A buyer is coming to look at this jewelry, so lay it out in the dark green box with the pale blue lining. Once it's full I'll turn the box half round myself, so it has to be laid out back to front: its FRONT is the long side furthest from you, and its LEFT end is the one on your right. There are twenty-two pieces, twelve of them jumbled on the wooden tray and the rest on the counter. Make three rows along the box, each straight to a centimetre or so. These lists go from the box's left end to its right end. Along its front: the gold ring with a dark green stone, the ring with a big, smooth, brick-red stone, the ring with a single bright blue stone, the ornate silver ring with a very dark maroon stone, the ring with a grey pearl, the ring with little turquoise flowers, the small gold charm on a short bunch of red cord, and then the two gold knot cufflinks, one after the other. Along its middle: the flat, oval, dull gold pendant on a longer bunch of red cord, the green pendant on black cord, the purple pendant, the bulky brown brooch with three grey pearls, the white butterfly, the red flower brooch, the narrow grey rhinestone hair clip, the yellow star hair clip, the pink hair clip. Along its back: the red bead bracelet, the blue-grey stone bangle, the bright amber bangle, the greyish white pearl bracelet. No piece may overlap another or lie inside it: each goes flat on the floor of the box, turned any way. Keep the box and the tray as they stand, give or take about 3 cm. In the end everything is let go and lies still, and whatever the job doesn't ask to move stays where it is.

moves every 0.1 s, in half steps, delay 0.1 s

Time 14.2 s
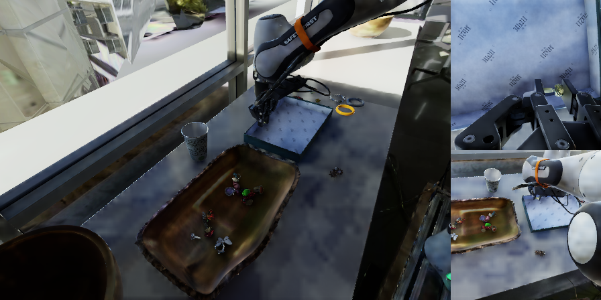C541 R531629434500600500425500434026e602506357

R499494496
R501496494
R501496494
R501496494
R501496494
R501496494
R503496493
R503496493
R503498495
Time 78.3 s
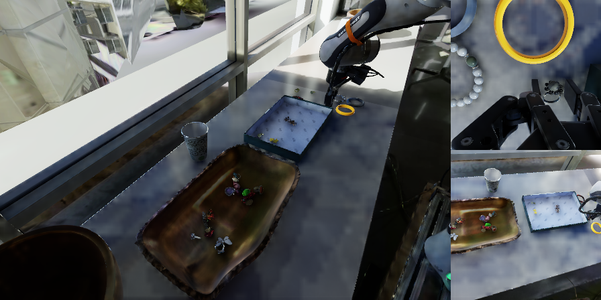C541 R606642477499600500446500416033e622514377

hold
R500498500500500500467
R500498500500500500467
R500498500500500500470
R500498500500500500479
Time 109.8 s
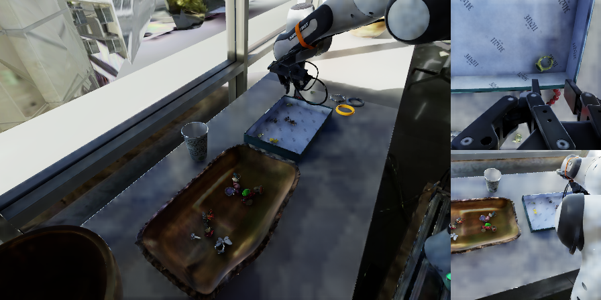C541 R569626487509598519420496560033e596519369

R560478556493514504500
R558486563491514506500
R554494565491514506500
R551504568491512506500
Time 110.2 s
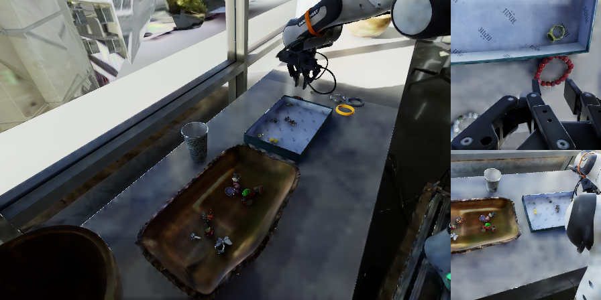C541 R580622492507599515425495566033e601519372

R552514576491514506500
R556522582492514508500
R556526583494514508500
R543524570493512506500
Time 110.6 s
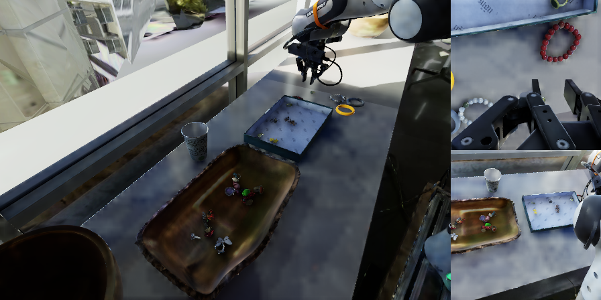C541 R589621501503599511430494571033e605524378

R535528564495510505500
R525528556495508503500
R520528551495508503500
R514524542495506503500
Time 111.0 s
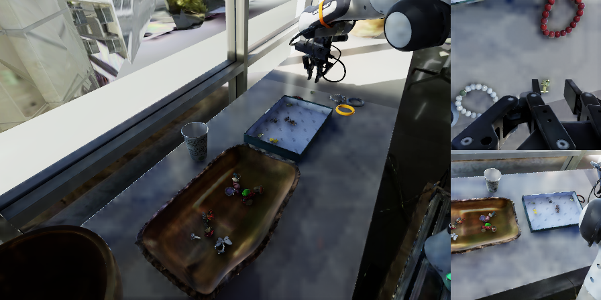C541 R595623506501600510434494574033e608529383

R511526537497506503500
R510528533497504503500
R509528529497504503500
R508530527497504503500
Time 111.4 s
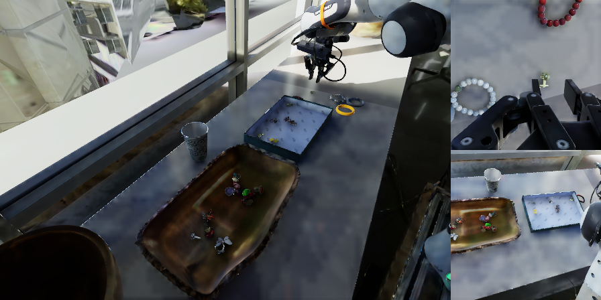C541 R597625509500600509435493576033e610534387

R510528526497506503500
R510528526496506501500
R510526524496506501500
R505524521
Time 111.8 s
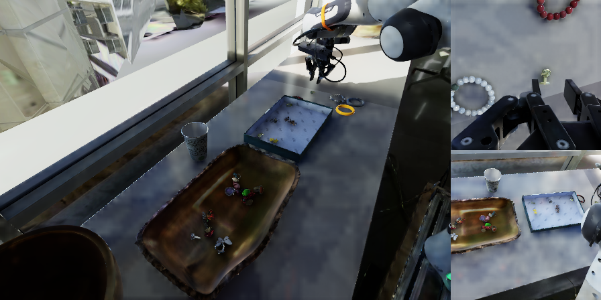C541 R599627511499600508436493577033e611536388

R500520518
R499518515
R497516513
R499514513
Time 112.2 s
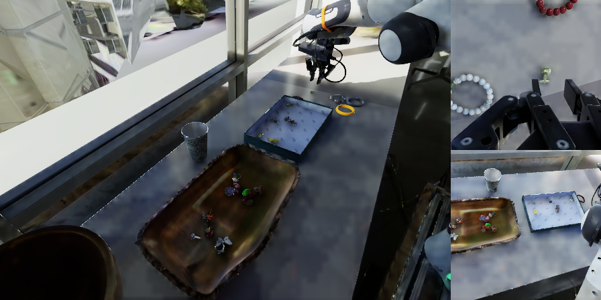C541 R599628512499600508436493577033e611538389

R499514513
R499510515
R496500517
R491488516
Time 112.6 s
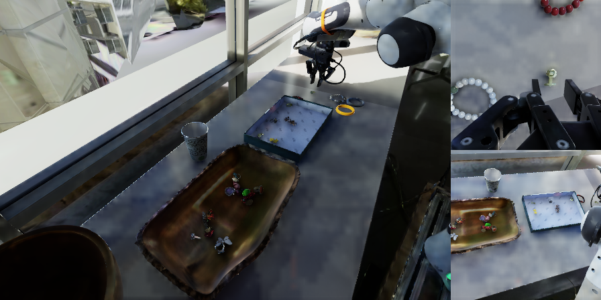C541 R600631512499600505438495578033e612540391

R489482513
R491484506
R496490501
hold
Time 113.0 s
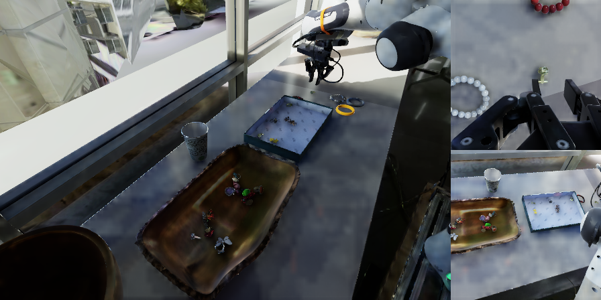C541 R599630514499600507438494578033e612542391

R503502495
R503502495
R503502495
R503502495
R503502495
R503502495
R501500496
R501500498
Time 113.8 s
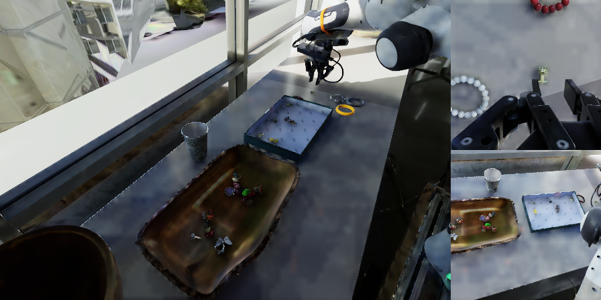C541 R599630514499600506438494578033e612542391

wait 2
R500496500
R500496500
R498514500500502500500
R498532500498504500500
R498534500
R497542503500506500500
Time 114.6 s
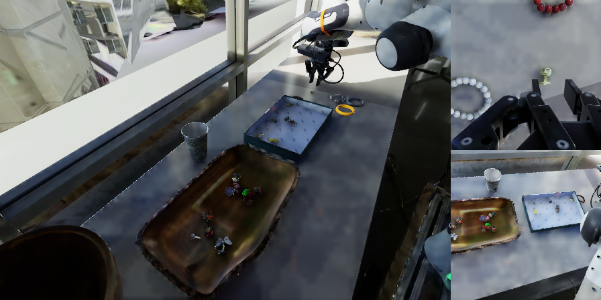C541 R600632513499600505439495579033e612543392

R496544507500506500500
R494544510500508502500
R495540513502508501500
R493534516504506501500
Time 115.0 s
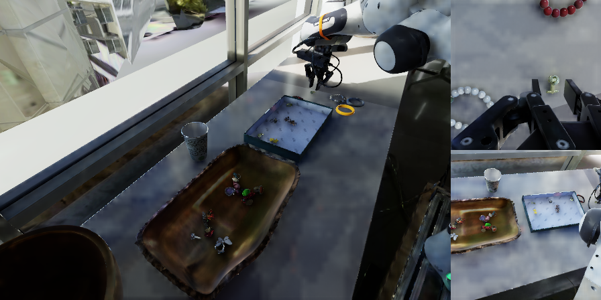C541 R600636511499600503440497580033e612544392

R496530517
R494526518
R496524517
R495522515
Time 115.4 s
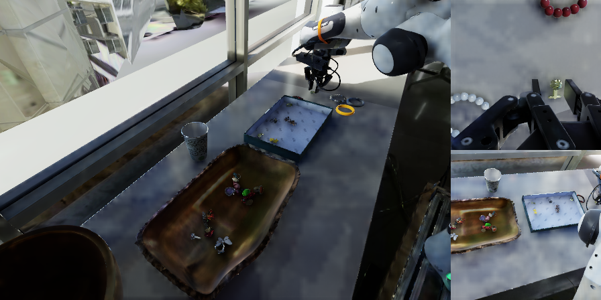C541 R600639511499600503441497581033e612546392

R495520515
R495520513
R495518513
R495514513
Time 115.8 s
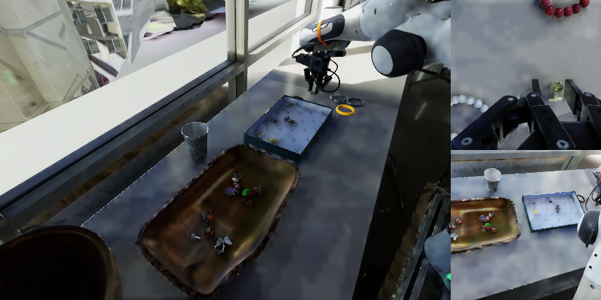C541 R600641511499600504441497581033e612546393

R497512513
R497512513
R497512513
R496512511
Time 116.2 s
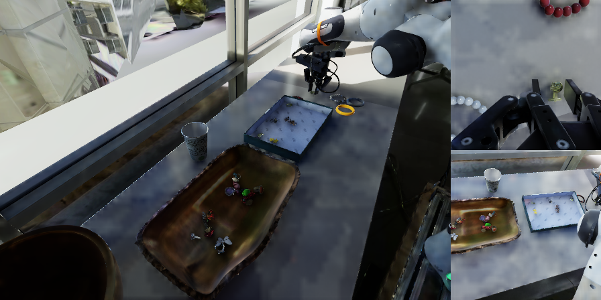C541 R599641512499600504442496581033e612547393

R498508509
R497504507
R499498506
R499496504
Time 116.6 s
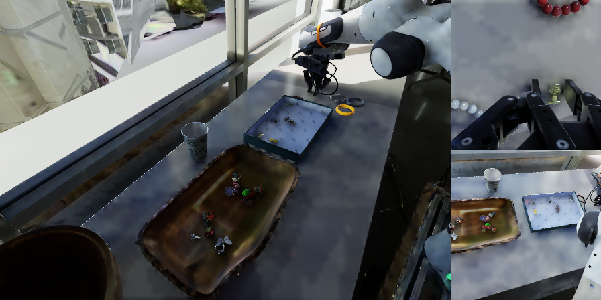C541 R599643512499600505442495581033e612547393

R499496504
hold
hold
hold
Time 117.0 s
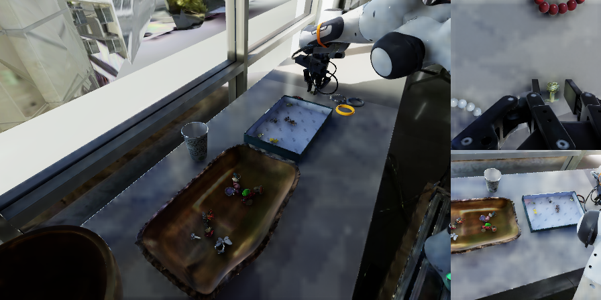C541 R599642513499600506442495581033e612548393

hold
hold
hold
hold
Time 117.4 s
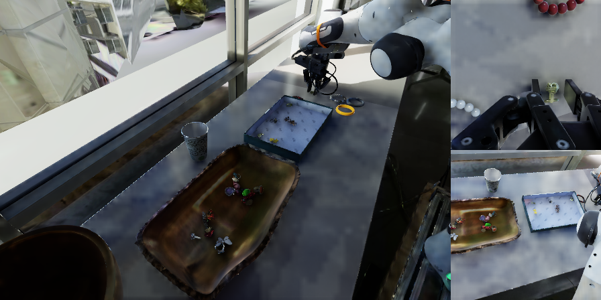C541 R599643513499600506442495581033e612548393

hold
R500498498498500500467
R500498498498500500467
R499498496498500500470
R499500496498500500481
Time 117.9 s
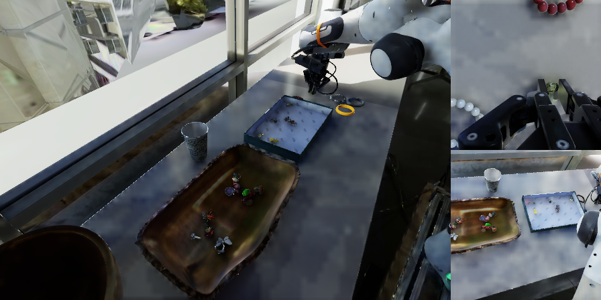C541 R599642513499600506442495581014e612548393

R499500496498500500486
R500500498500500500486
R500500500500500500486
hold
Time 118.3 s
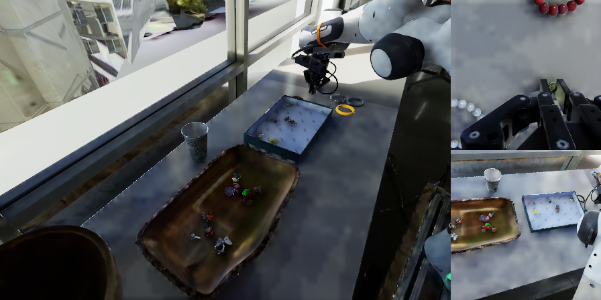C541 R599642513499600505442495581014e612548393

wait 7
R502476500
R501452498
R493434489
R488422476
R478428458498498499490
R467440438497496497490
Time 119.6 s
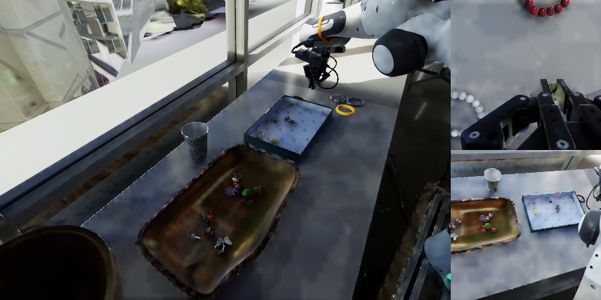C541 R597635514497600506442493581014e612545392

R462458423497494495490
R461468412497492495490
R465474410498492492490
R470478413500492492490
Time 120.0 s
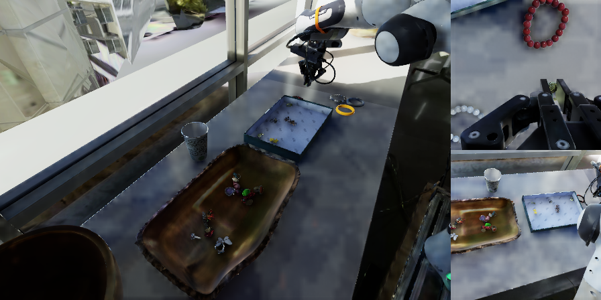C541 R587629506495600504439494579014e608536387

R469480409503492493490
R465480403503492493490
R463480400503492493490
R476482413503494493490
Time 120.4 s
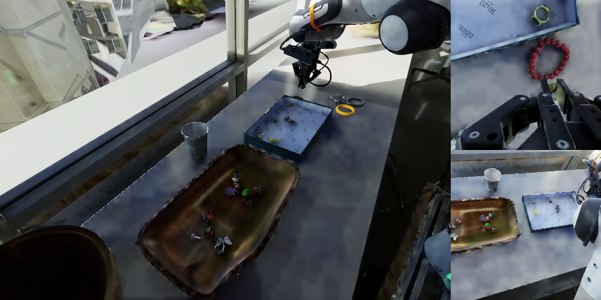C541 R579627496496600504436494577014e604528381

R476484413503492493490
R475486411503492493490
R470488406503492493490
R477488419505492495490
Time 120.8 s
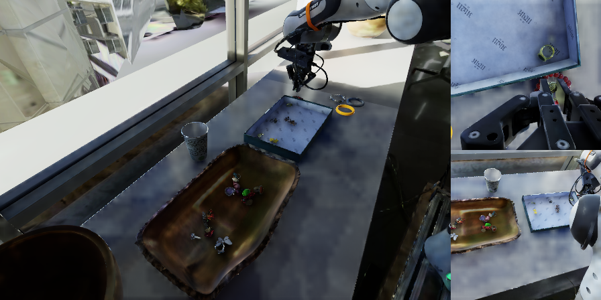C541 R572626488496600503434495575014e601522375

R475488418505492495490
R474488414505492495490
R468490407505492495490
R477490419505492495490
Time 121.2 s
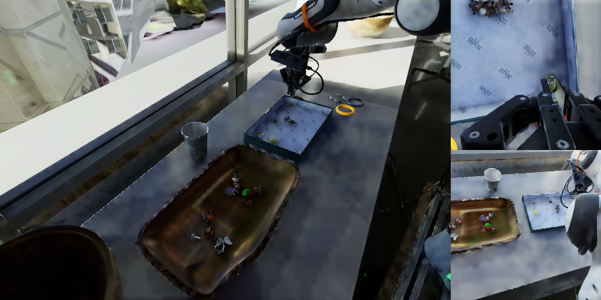C541 R563625478496600503431495572014e599516369

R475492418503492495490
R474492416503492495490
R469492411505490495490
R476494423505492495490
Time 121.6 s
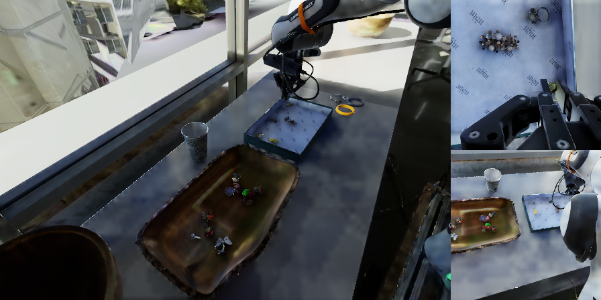C541 R556624469496600503429495570014e598513364

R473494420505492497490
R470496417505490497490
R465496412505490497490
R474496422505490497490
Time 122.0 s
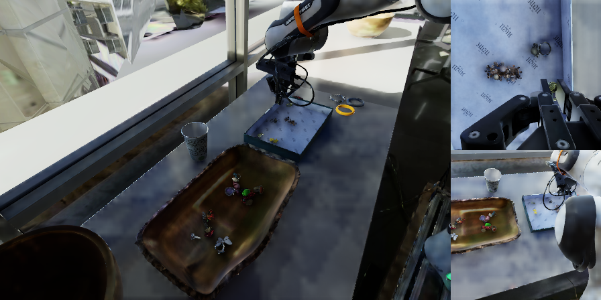C541 R549624460497600503427496568014e597510359

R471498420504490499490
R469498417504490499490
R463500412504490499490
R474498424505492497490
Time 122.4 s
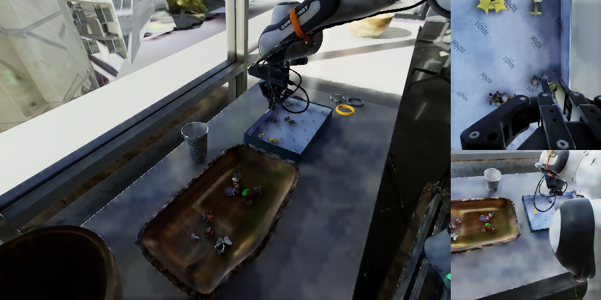C541 R540625450496600502424496565014e596508355

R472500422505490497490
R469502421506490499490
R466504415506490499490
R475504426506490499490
